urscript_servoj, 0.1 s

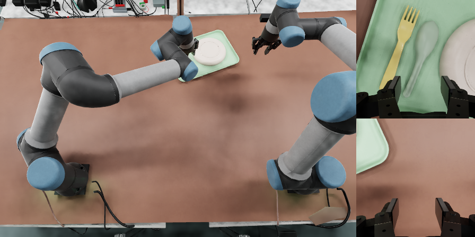R joints -179 -72 96 -115 -90 2, 589 -379 170, 1 1 -100, -2 -100 -1, 44. L joints -233 -45 69 -128 -85 -95, 614 -28 104, 21 -14 -97, 65 -72 24, 48. Camera -102 21 1029, 37 1 -93, -1 -100 -2
servoj([-3.1216, -1.2553, 1.6766, -2.0019, -1.5623, 0.0399]) # right
rq_move(123) # right
servoj([-4.0656, -0.7840, 1.2049, -2.2299, -1.4824, -1.6599]) # left
rq_move(112) # left

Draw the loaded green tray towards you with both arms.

servoj([-3.0641, -1.0684, 1.4989, -2.0080, -1.5707, -0.0760]) # right
rq_move(144) # right
servoj([-4.0265, -0.8059, 1.2224, -2.1169, -1.5411, -1.4453]) # left
rq_move(141) # left
